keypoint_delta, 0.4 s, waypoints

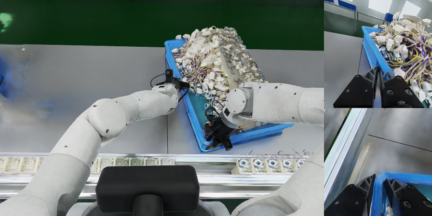R 206 775 339, -31 93 -20, -34 9 94, 17. L 98 787 676, 29 48 83, 95 -28 -17, 0. Camera 850, 3 84 55, 100 -3 0

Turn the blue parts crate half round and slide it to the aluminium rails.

R505502492514502496516505487 L529496488517495494518497496
